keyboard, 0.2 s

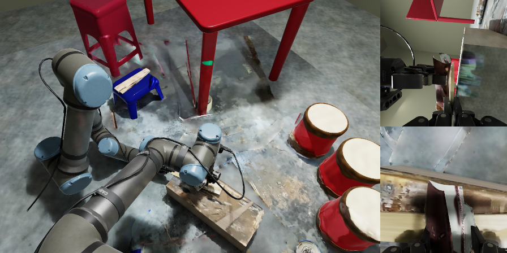R 48 907 389, -3 100 -7, 90 0 -44, 51. L -74 937 448, 89 -15 -43, 8 98 -18, 6. Camera 1034, 0 81 59, 100 0 0

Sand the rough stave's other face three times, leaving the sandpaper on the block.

R> a11 f1 w6 x40 L> x6
